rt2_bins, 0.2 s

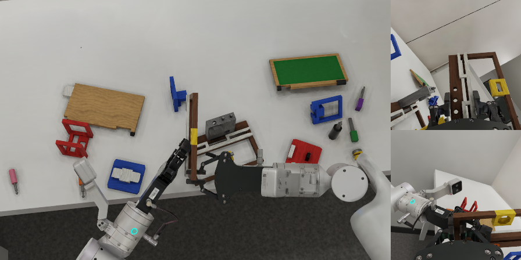R 484 58 155, 17 98 -6, 91 -13 39, 9. L 550 68 124, 70 -66 27, -41 -6 91, 37. Camera 193 89 1060, 38 -5 -92, -12 -99 0

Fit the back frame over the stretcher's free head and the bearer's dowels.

0 128 128 127 128 128 128 255 128 128 128 128 128 127 77
